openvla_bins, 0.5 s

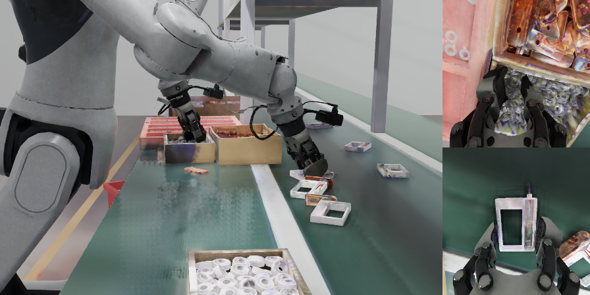R 211 59 1271, 40 86 32, 35 18 -92, 62. L -63 -23 1509, 40 86 32, 37 18 -91, 19. Camera 309, 0 -98 -19

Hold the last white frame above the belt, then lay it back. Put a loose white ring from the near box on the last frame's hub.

124 112 123 130 129 110 46 128 112 122 125 130 127 0
